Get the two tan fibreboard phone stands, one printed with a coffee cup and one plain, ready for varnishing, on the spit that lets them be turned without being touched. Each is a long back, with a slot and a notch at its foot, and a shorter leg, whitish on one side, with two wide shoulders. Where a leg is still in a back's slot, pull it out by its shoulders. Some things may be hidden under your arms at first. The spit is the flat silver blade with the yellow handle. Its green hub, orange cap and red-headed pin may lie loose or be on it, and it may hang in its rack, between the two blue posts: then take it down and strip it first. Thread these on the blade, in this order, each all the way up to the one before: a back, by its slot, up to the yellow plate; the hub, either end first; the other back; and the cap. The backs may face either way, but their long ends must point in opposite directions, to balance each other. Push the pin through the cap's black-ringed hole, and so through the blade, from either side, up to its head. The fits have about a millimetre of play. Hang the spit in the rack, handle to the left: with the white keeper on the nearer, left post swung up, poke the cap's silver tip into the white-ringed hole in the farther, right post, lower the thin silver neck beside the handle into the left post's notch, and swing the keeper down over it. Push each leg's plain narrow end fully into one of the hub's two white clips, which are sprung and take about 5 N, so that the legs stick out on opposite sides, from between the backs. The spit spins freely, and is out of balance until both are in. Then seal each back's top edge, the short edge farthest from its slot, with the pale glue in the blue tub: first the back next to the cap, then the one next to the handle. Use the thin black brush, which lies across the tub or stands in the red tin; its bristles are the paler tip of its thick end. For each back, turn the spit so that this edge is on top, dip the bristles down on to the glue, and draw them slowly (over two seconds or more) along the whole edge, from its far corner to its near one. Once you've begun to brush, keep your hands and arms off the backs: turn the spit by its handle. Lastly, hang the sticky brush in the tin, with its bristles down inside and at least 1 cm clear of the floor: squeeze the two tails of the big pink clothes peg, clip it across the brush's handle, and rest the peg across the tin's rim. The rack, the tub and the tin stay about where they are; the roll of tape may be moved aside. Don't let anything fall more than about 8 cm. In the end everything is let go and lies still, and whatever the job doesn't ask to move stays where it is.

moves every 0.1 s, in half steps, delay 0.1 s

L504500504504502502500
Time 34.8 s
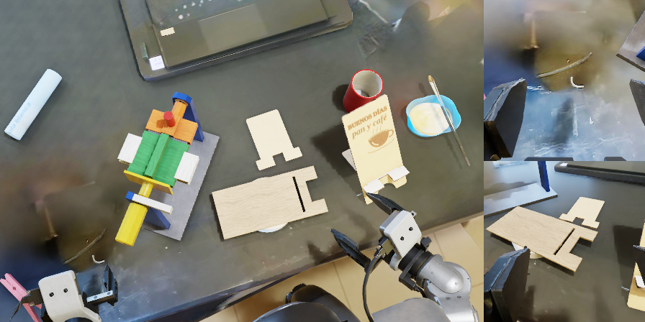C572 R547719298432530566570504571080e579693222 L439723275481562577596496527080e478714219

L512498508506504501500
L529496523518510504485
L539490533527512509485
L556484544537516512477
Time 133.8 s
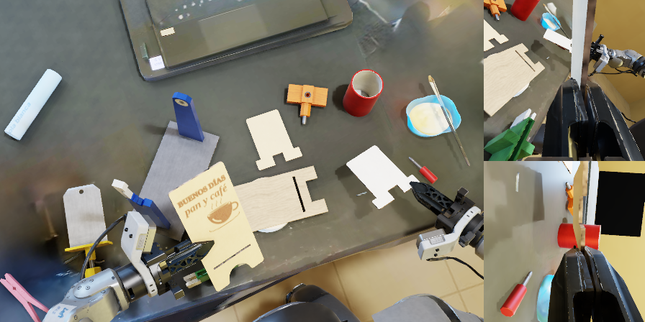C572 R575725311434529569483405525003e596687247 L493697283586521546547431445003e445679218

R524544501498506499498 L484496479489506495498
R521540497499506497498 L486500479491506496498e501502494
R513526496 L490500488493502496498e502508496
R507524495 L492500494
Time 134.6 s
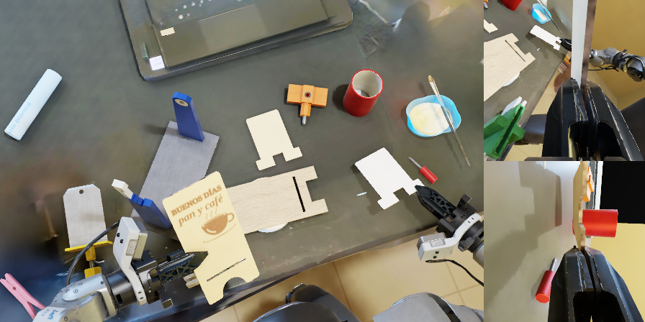C572 R579734312438527574487404524003e594691252 L491696280589520541542427445003e445679217

R501522494497496496498 L495502497
R501520494498496495498 L496502500
R501514494498496495498 L496502500
R500508496498496495498 L496502500
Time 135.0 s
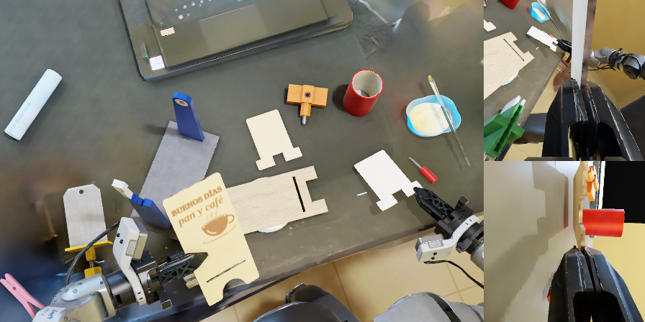C572 R580736312438527574487404524003e593692255 L491696279589520540541427445003e445679217

R497506496497496496518
R497504496497496496518
R497504496497496496514
R496502498
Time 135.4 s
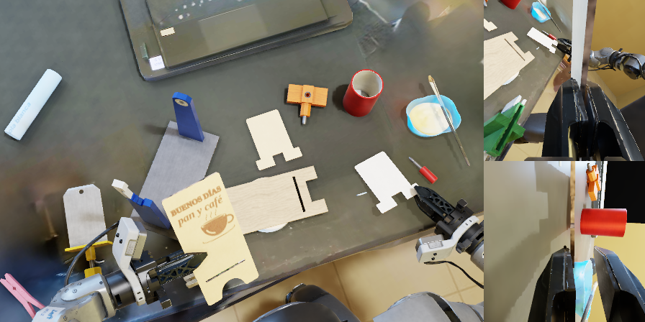C572 R580737312438528574486404525019e592692255 L490697279589520541541427446003e445679217

hold
hold
hold
hold
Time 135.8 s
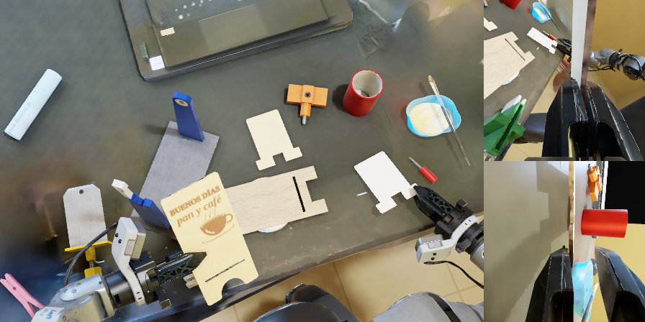C572 R580737312438528573485404525020e593692255 L490696279589520541541426446003e445679217

hold
R499502497
hold
hold
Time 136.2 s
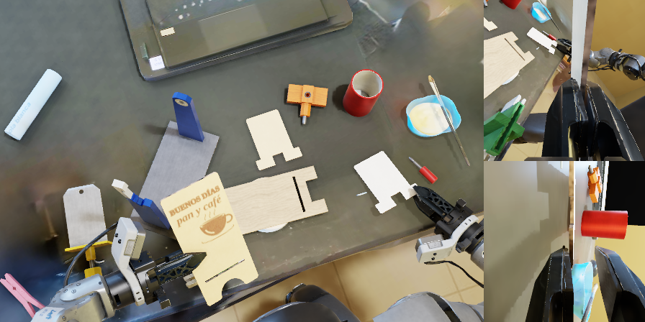C572 R579737312438529573485404525020e593691255 L490696279589520541541426446003e445679217

hold
R501502498495500497500
R501500498491500496500
R500496500480500490500
R498494504474500485500
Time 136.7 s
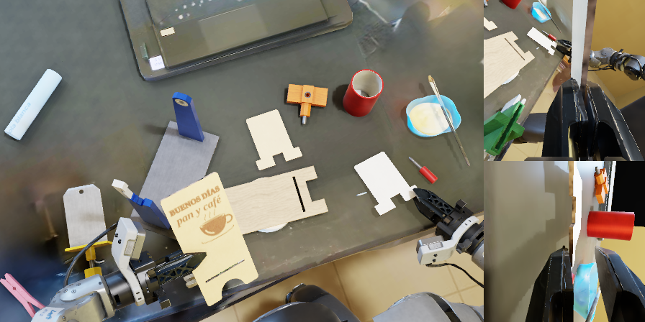C572 R580738311439535571482406530020e593691254 L490697279589520541541426447003e445679217

R496488504469500482500
R496486504469500482500
R502482496471500486500
R508480488477500488500
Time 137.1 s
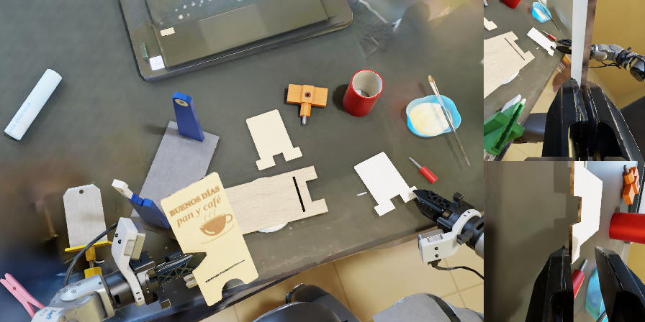C572 R580738310444556561471418549020e596687249 L490697279589520541541426447003e445679217

R513470479486502493500
R512460477495500497500
R498448486505498503500
R484442496510492507500
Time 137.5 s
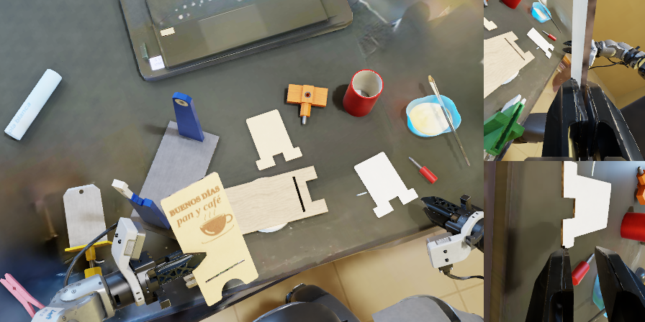C572 R583734304447565555466425557020e598682245 L490697279589520541541426447003e445679217

R459446502521484513500
R445454499525478517500
R434464494529474519500
R431468490529470519500
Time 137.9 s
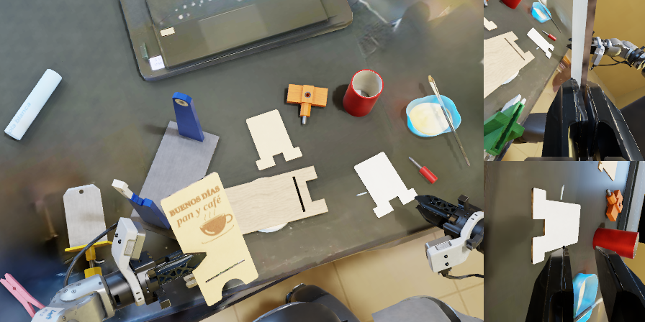C572 R576726304437555555468417545020e598681243 L490697279589520541541426447003e445679217

R430470487531468518500
R433472487531468518500
R433474487530468517505
R435474487530468517505
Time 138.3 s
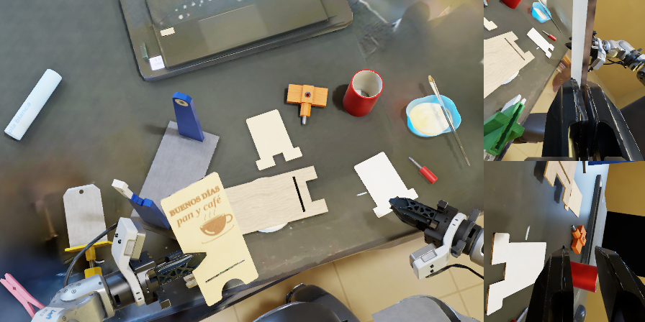C572 R562721302420535549472406521022e596686244 L490697279589520541541426447003e445679217

R433474487530468517500
R432476484530468517500
R432474484531468518500
R431474486530470520500
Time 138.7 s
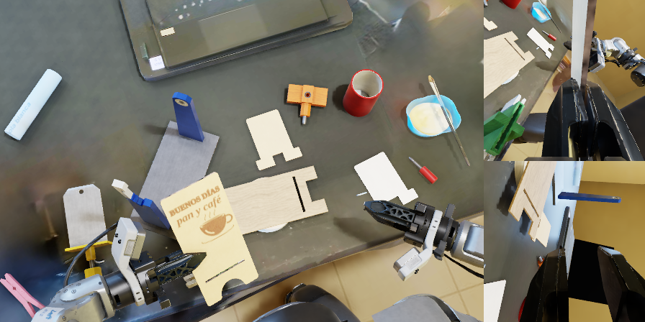C572 R550716300409517537481402499024e594690246 L490697279589520541541426447003e445679217

R429474485530470520500
R429472485530468520500
R431472481530468520500
R431474481530468520500
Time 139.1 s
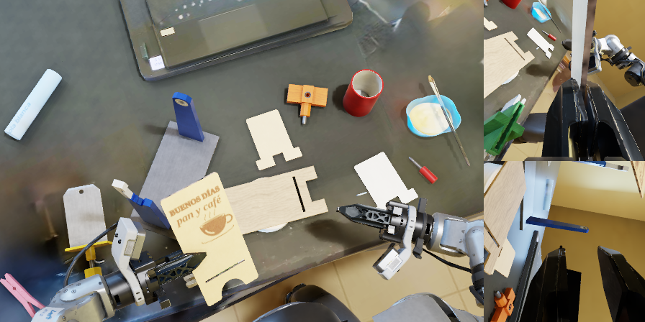C572 R540712297403503523493402482024e591694250 L490697279589520541541426447003e445679217

R432474479530468520505
R432474479530468520505
R435474479532468521505e487506545
R435474479532468521500e486504551
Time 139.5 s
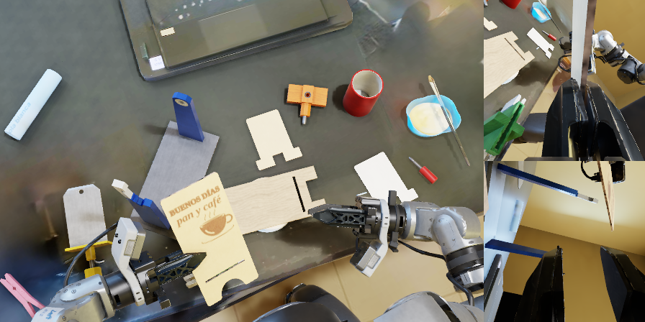C572 R527707294401488501511408463029e588697257 L490697279589520541541426447003e445679217

R438474480530470520500
R444476483524474519500
R457482487520480514500
R464486487517482511500e487496536
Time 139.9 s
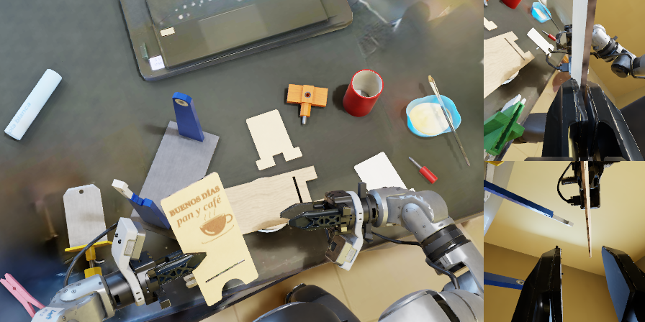C572 R517703292404480482527416452030e585697265 L490697279589520541541426447003e445679217

R470486489515486510500e494490535
R473484491513488511500
R476482495509490513500
R479484496508492511500
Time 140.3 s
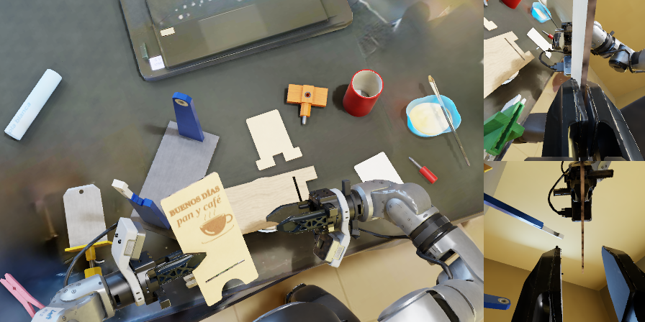C572 R514702290406478474533420449030e584697269 L490697279589520541541426447003e445679217

R484488496508494506500e497488523
R485490495508494506500e499484524
R482486496507492508500
R479484496506494510500
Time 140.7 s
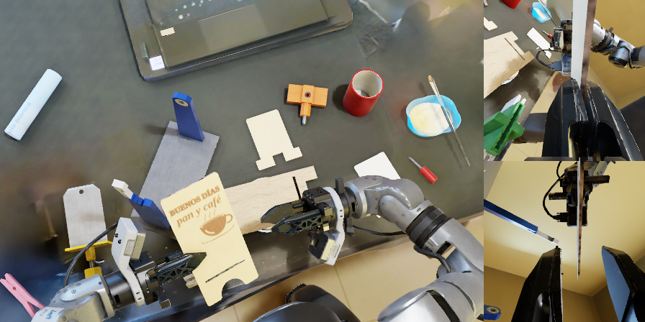C572 R511702289408477469537423447030e583695272 L490697279589520541541426447003e445679217

R487486500505496507500
R493488501504498504500
R495490502504498504500
R495490502504498504500
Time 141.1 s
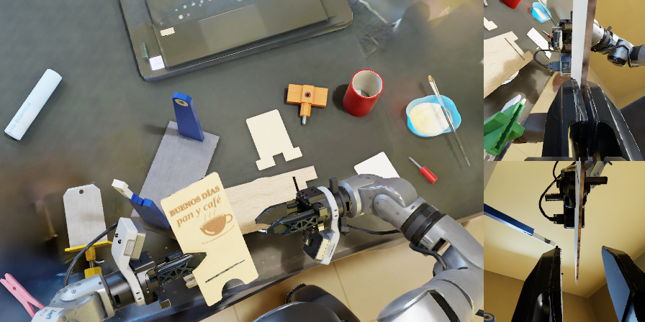C572 R510701289408476467538424447030e582695274 L490697279589520541541426447003e445679217

R495490502
R495492502
R495490502
R493490501
R493490501
R494490499
R494490499
R495490502
R495490502
R495490502
R495490502
R495490502
R495490502
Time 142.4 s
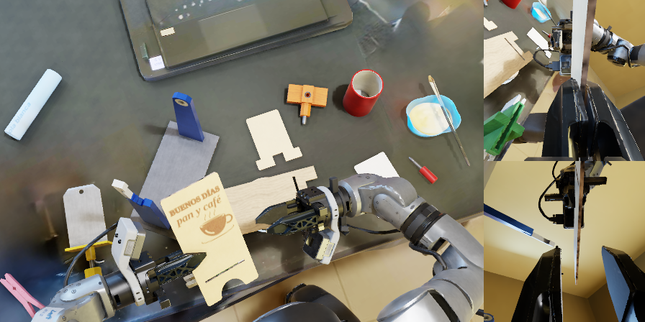C572 R510701289409476467539425447030e582695274 L490697279589520541541426447003e445679217

R496492500
R497494501
R498496499
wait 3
R494496499
R490496497
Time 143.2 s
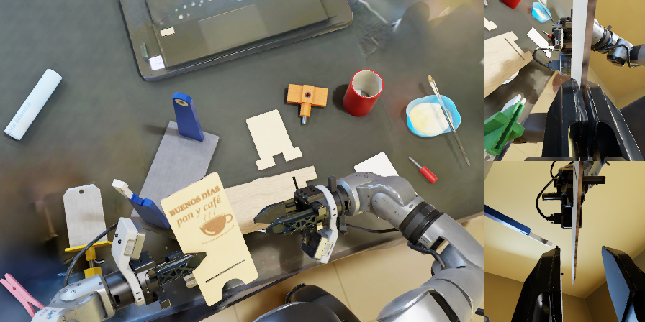C572 R509700289409475466540426446030e581696274 L490697279589520541541426447003e445679217

R470490492499502502500
R454486484
R449482481e487502513
R454484479e487498516
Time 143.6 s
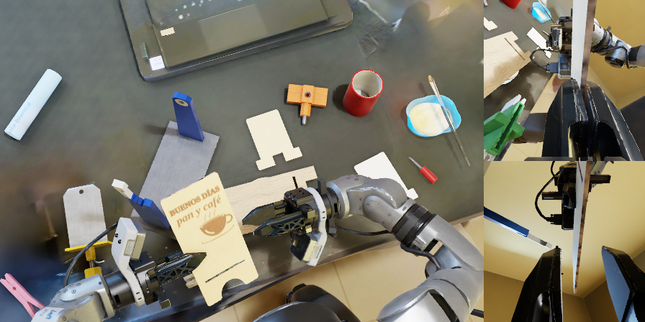C572 R504699287409475467540427445030e579697274 L490697279589520541541426447003e445679217

R463488484
R469490487
R480492490
R487494494 Le502512501
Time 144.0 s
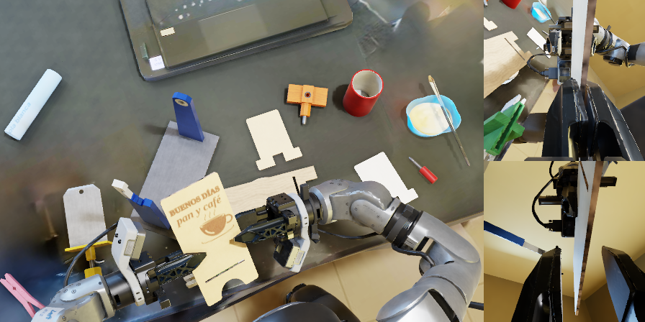C572 R498697285409475467540426445030e578697276 L490697279589520541541426447003e445679217

R496496496 Le502512501
R497496496
R499496497499500502469 L498498504
R498498499499500502469
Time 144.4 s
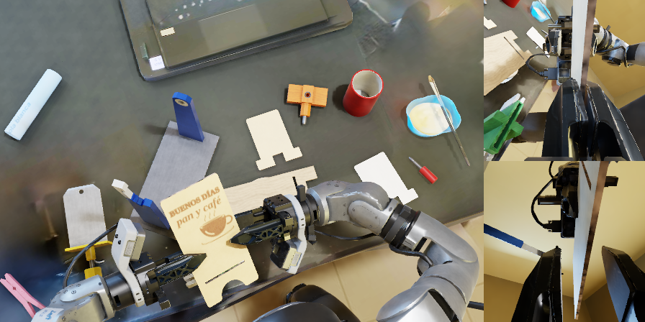C572 R497697285409475467540426445018e577697276 L490697279589520541541426447003e445680217

R498498499499500502483e501494507
Re501494507
hold
hold
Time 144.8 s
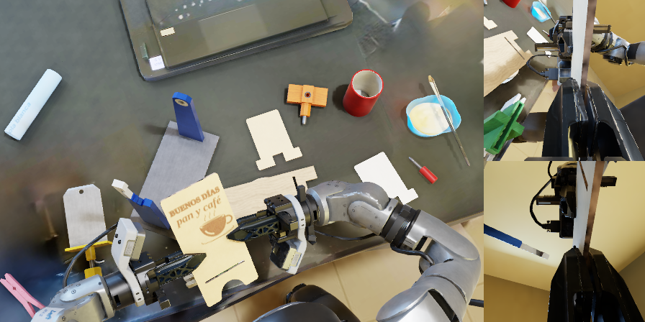C572 R497696284409475467540427445003e577697277 L490697279589520541541426447003e445680217

L500498500500500500531
L502498501500500500531
L493496496500500500522
L486494493
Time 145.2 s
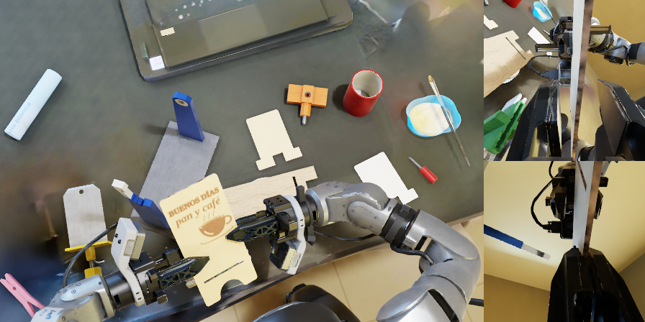C572 R497697284409475467540426445003e577697277 L490697279589521541542426447032e445680216

L466490483
L451490478
L441496475500496504500
L439502474501494507500
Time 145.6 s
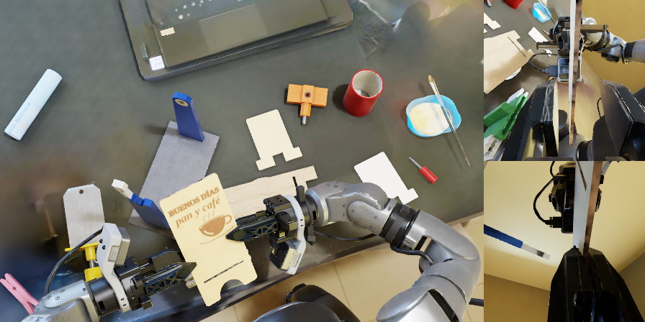C572 R497696284409475467540426446003e577697277 L483695276589520541542426447032e445677213

Re503490508 L440520481504486515500
Re503490508 L444534487505478521500
L448544492507472526500
L450546493509468531500e513486453
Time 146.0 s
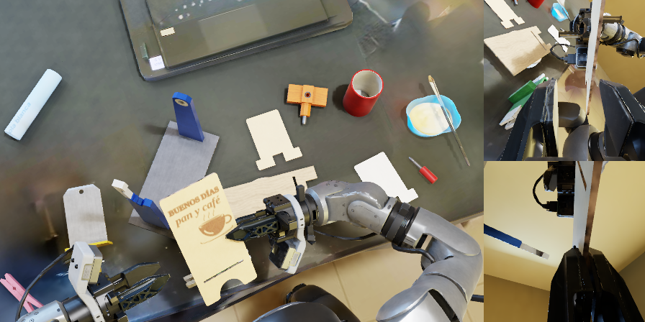C572 R497696284409474467540426446003e578696278 L473701273581529552555431453032e446673207

L453544495512468535506e513484455
L453540499513468536506
L450538502514470538506
L451542500513468536500
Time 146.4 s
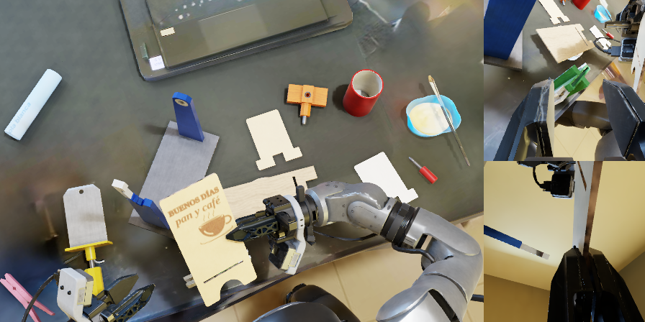C572 R497696284409474467540426446003e578696278 L466710271564539566573442463038e448671200

L450548497512468535500
L450550497512468535500
L446550496510468534500
L446550491508468533500
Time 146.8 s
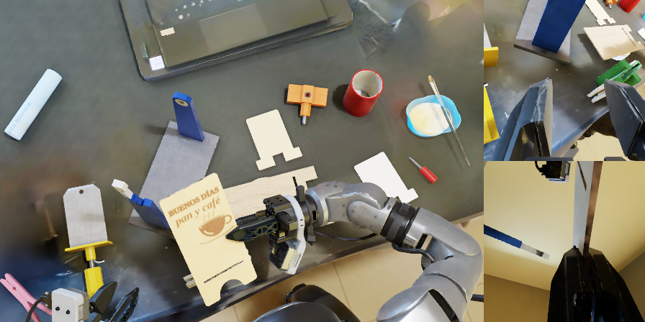C572 R497696284409474467540426446003e578696278 L457719270541545579589460477040e450671196

L444548487507468535505
L444546483505468534505
L452546480504470533505
L460540482504472529500
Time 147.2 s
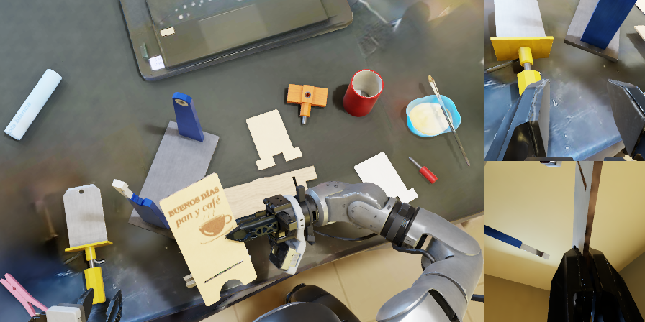C572 R497696284409474467540426446003e578695278 L446727268511546588598481498045e453677192

Re503492508 L474534485502480523500
Re503492508 L485534486500484518500
L494534486499488515500
L499532488498490513500
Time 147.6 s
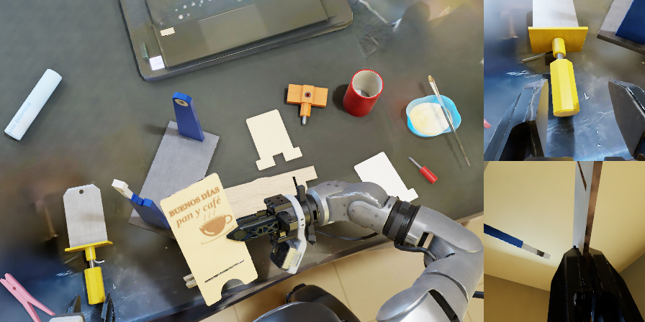C572 R497697284409475467540426446003e578694279 L442732267494543590599492510046e455682190

L500526491499492511500
L502524492498494508500
L504524491498494508500
L507524490498496508500e519524494
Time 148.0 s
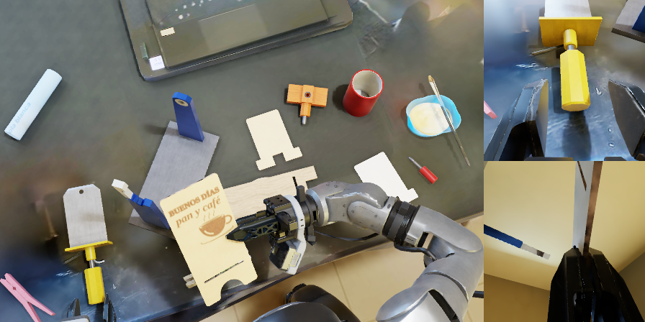C572 R497696284409475467540426446003e578694279 L440735267487542590599497516046e457686190

L511524492498496508500e519522494
L508516493
L505510494
L510508494
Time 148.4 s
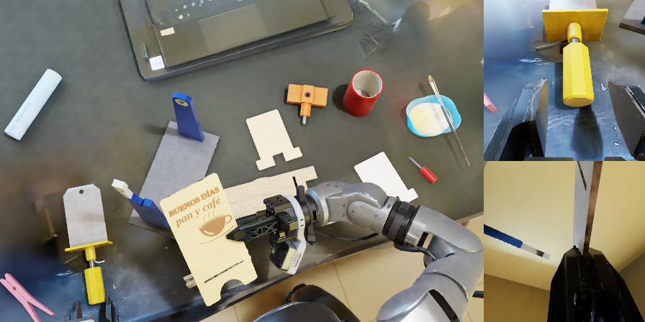C572 R497696284409475467540426446003e578694279 L440737267481540590598501520046e460689189

L510508494
L510508494
L510508494
L510508494
L510508494
L509508496
L508506497
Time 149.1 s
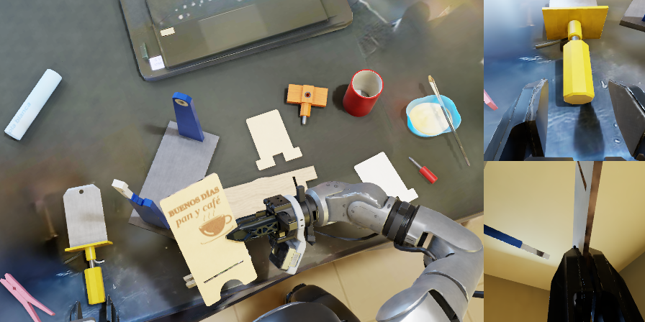C572 R497696284409474467540426446003e578695279 L441737266482541589598502519046e460689189

L504502500
L503502499
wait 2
L500506509
L498510521499502497500
L494518535
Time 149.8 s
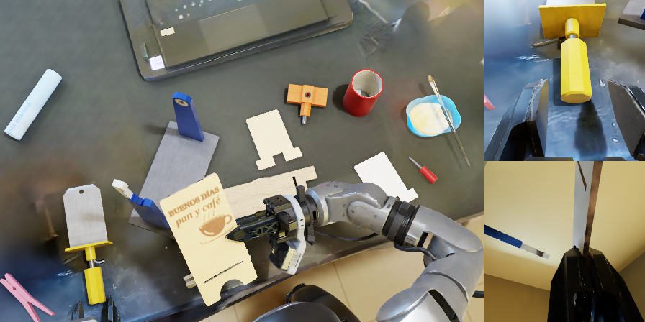C572 R497696284409474467540426446003e578695279 L441737267482541589598502519046e459690190

L495526542494500495500
L495528538494498495500
L496528530495500497500
L496522518
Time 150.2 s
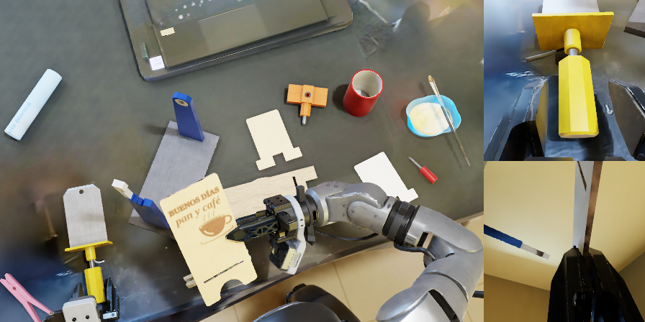C572 R497696284409474467540426446003e578695279 L440741275483542589598500518046e459695196

L497514514
L499508506
L503504504
L502502501500500500460
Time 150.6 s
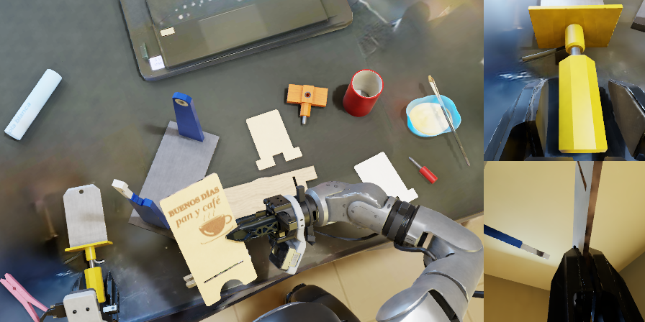C572 R497696284409474467540426446003e578695279 L439742277483543589598500518046e459696198

L503500504500500500460
L501500503500500500467
L503500504501500498474
L504500502501500498474
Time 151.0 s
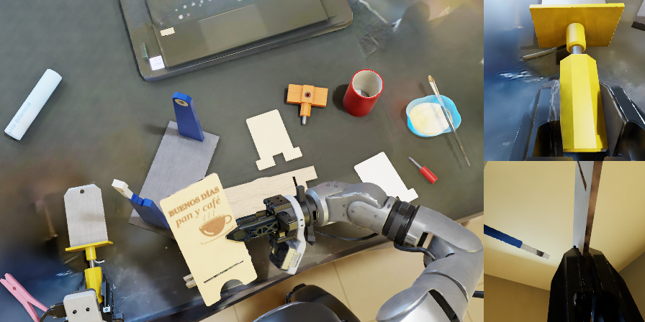C572 R497696284409474467540426446003e578695279 L439742277483543589598501518026e458696198

L503500504501500498474
L503476504
L503454504
L504432504
L501420512506500501490
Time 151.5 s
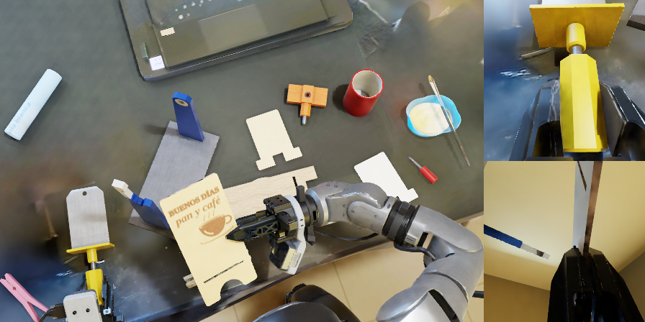C572 R497696284409474467540426446003e578695279 L439739275484546587598501517026e457693196

L500442513507500499490
L501466512507500499490
L497482510505498498490
L496486507
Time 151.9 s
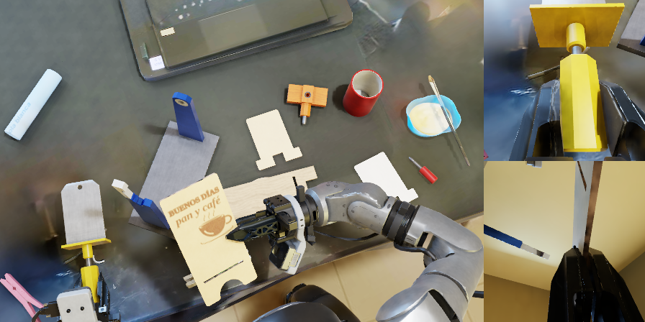C572 R497696284409474467540426446003e578695279 L440733276485545588599500517026e455689195

L496486507e505506498
L496486507e505506498
L496486507
L496486507
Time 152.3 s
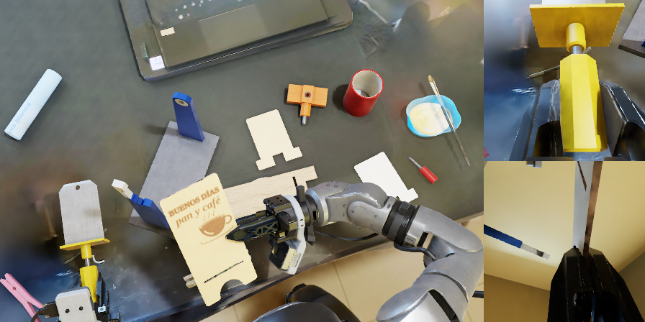C572 R497696284409474467540426446003e578695279 L440733276484545588598500518026e456690194

L498488508
L498488508
L498488508
L498488508
L498488508
L498486508
L497488505
L497488505
L497490505
